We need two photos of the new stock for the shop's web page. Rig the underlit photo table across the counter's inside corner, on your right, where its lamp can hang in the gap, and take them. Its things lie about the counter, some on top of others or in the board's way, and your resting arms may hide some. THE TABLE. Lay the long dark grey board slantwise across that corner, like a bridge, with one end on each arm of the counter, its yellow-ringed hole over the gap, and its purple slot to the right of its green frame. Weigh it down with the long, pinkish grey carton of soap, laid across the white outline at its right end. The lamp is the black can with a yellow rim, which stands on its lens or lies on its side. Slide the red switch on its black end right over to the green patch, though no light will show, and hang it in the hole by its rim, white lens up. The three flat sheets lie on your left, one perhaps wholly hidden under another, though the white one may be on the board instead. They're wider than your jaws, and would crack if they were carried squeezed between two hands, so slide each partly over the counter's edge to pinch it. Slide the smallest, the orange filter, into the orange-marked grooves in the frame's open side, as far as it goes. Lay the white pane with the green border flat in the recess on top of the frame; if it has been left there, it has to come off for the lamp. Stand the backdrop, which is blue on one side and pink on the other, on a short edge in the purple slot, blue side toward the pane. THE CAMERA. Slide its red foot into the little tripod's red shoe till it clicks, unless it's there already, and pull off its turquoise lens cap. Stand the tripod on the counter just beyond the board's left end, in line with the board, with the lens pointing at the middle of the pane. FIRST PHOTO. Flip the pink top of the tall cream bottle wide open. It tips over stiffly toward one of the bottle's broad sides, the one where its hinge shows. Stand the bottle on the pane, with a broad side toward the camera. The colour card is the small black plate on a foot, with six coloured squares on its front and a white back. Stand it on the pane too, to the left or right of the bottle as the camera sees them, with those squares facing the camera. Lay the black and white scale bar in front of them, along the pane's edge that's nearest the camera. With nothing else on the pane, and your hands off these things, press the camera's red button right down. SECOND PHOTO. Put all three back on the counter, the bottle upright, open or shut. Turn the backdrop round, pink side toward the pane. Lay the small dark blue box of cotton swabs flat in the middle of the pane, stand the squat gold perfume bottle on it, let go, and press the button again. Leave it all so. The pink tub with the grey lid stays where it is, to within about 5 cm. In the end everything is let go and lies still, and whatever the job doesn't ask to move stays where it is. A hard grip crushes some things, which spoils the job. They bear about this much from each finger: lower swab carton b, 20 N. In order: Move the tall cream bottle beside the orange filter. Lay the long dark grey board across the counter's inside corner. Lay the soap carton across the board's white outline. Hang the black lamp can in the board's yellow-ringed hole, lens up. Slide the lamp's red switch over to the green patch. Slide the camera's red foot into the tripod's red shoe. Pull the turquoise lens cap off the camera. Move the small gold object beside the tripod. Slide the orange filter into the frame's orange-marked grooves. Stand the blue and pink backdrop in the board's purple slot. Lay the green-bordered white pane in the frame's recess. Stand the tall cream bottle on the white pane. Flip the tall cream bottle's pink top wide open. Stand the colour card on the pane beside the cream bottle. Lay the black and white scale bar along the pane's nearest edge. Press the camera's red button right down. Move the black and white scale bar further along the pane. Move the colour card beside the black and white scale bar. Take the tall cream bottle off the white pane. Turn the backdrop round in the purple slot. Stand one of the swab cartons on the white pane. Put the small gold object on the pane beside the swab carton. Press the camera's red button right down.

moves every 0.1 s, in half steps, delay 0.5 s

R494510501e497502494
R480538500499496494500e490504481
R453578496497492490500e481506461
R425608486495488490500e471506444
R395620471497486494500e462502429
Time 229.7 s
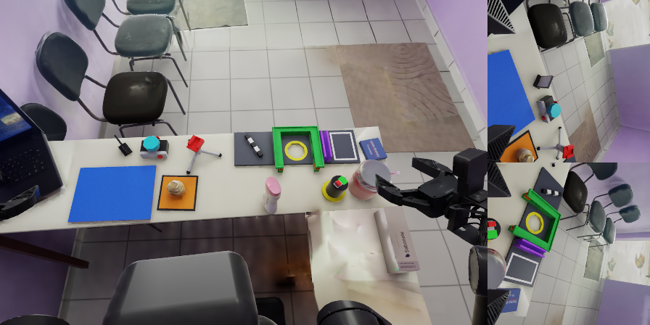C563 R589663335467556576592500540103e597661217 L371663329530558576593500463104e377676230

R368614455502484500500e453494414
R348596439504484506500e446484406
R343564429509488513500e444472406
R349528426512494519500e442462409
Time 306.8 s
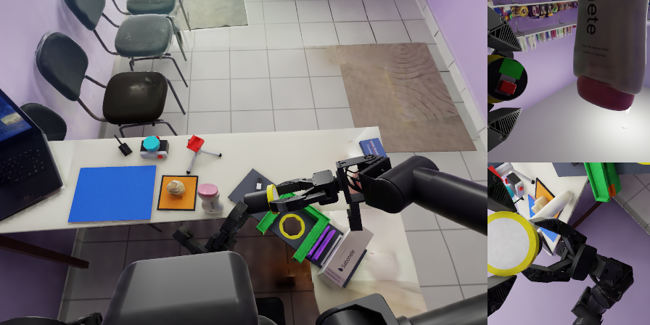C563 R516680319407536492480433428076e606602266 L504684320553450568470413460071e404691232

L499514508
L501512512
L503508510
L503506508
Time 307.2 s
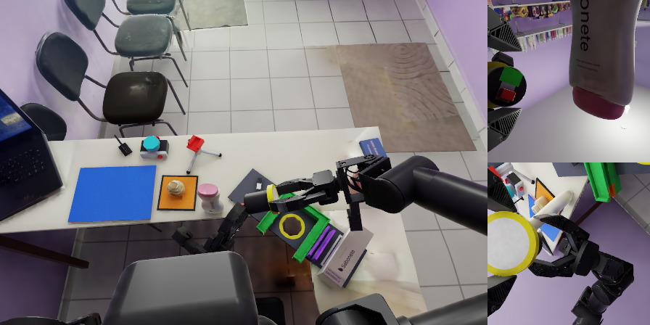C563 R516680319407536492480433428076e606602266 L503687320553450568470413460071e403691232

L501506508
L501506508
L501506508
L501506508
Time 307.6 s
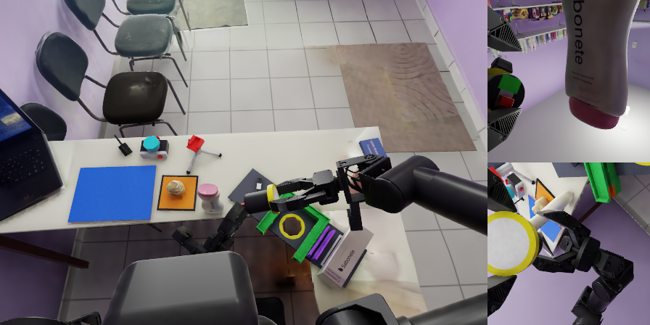C563 R516680319407536492480434428076e606602266 L503690322553450568470413460071e404691233

L501504506
L501504506
L501506508
L501506508
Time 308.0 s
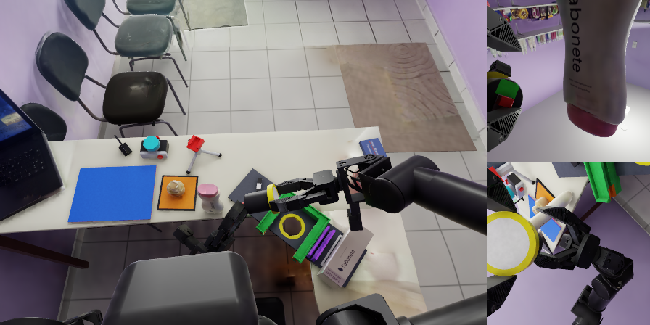C563 R516680319407536492480434428076e606602266 L503691323553450568470413460071e405691234

L501506508
L501506508
L501504508
L501504506
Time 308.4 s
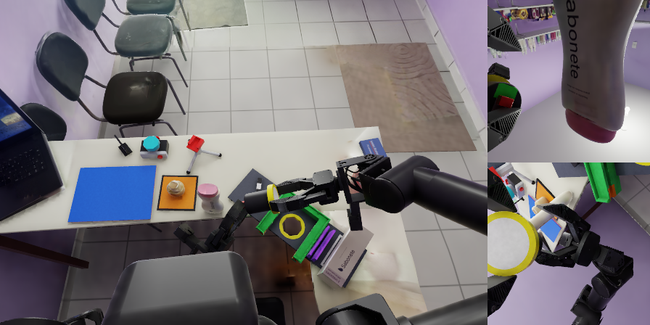C563 R516680319407536492480434428076e606602266 L503692324553450568470413460071e406692234

L500504504
L500504504
L500504504
L498504504
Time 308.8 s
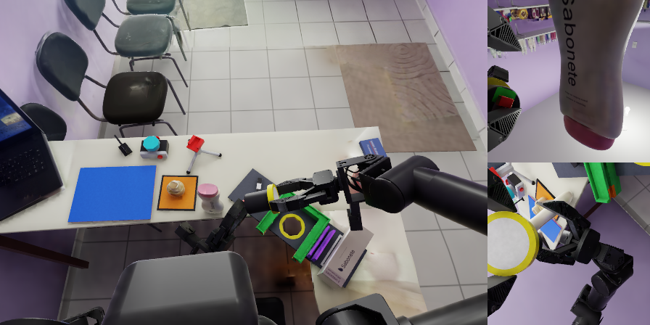C563 R516681319407537492480434428076e606602266 L504693325553450568470413460072e406692235

L498504502
L498504502
L498504502
L498504502
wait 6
L490504499
L484504495
L477504494
L477506492
R500502504 L481506492
R500502504 L485506489
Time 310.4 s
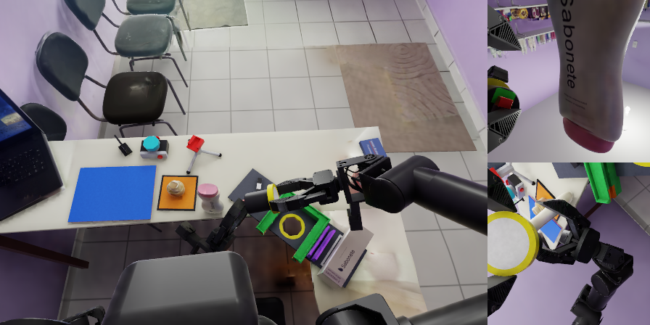C563 R516681319407537492480434428076e606602266 L504693325553450568470414460073e407692236

R502502504 L489504487
R502504502 L491502485
R502504502 L493502487
L493500487
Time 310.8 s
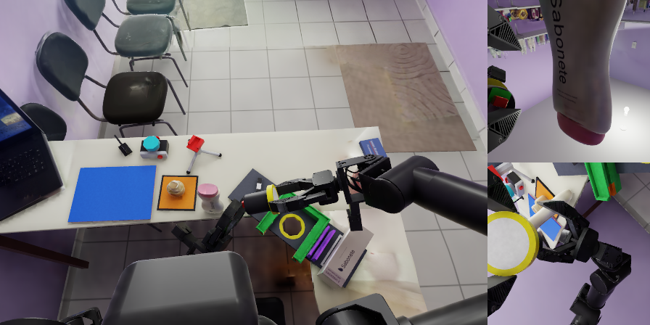C563 R516680319407536491481433428076e606602266 L501693325553450568470413460073e404691235

L493500489
L493500489
L495500488
L495500488
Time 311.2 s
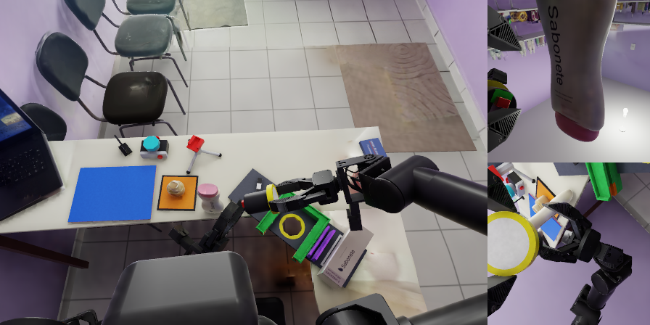C563 R516680319407536492481433428076e606602266 L499695324553451569471413461072e403691234

L495500488
L493500489
L493500489
L495500488
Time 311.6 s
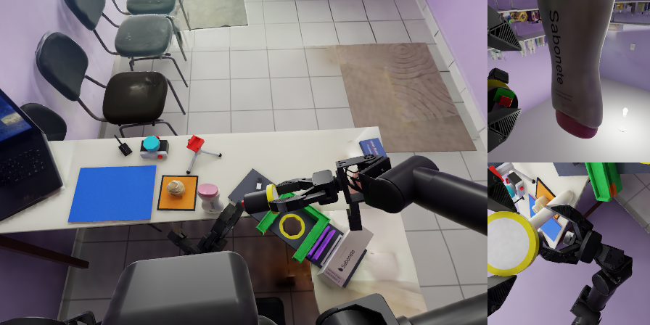C563 R516680319407536492481434428076e606602266 L497696323553451569471413461072e402690233

L495498490
L493500491
L495500490
L497498490
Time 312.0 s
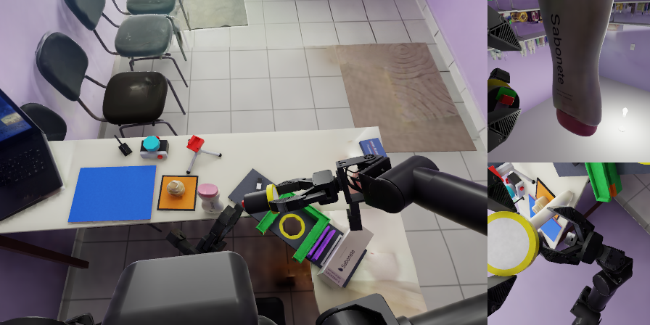C563 R516680319407536492480434428076e606602266 L496697322553451569471413461072e401690232

L499496492
L499496492
L499496494
L499496494
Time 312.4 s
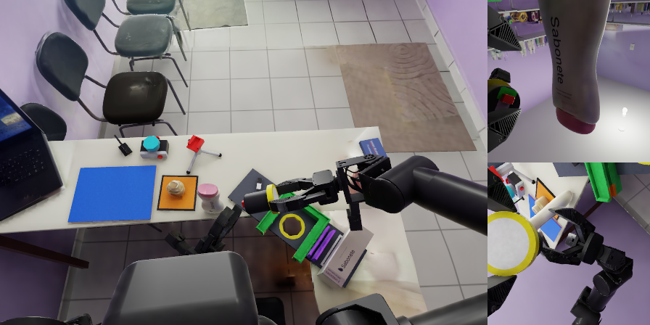C563 R516680319407536492480434428076e606602266 L496697321553451569471413461072e401690232

L499496494
L500498496
hold
hold
hold
